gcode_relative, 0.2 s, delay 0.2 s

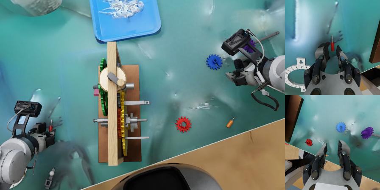R 364 -307 129, 36 29 -89, 37 -92 -14, 34. L 368 272 15, 30 -26 -92, -38 -92 14, 19. Camera 233 5 946, 17 -5 -98, -30 -96 0

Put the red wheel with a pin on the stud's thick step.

T1 G91 G1 X-13.1 Y20.1 Z-6.3 A-1.8 B1.5 C4.6 S33.9
T2 G91 G1 X0.0 Y0.0 Z0.0 A0.0 B0.0 C0.0 S19.5
